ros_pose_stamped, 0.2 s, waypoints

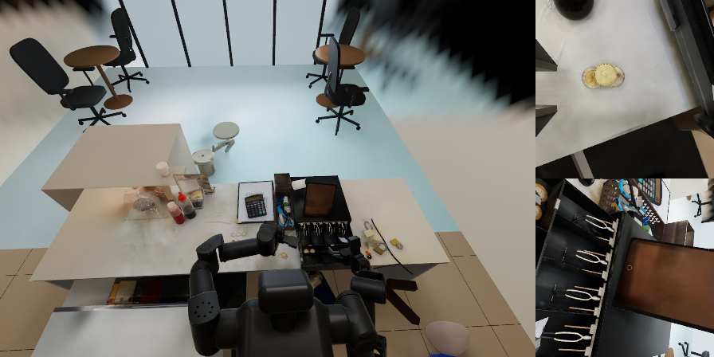R 366 -321 162, 81 23 -55, 28 -96 1, 107. L 388 -4 50, -10 -3 -99, -93 36 8, 32. Camera -89 47 1243, 64 -2 -77, -4 -100 0
right_pose: {position: {x: 0.3658, y: -0.3205, z: 0.1623}, orientation: {x: -0.870, y: -0.127, z: -0.472, w: 0.064}}
right_gripper: {position: 0.1066}
left_pose: {position: {x: 0.3885, y: -0.0044, z: 0.0504}, orientation: {x: 0.566, y: -0.823, z: -0.016, w: 0.051}}
left_gripper: {position: 0.0324}

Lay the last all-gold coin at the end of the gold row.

left_pose: {position: {x: 0.3824, y: -0.0527, z: 0.0537}, orientation: {x: 0.512, y: -0.857, z: -0.022, w: 0.057}}
left_gripper: {position: 0.0316}
